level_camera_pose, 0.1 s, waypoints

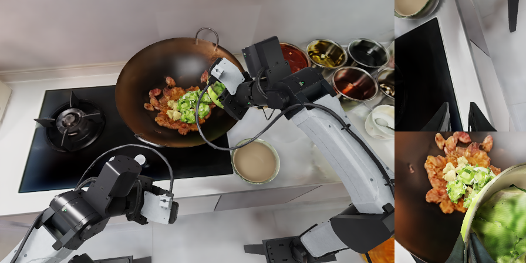R 64 495 351, -51 75 42, 55 -9 83, 5. L -89 601 119, 55 79 25, -15 39 -91, 18. Camera 783, 0 89 46, 100 0 0
R516624338449575542555491583005 L478650280555579525485539409018

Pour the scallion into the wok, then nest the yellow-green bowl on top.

R506621343445569546563499578000 L478650280555580526485539409019
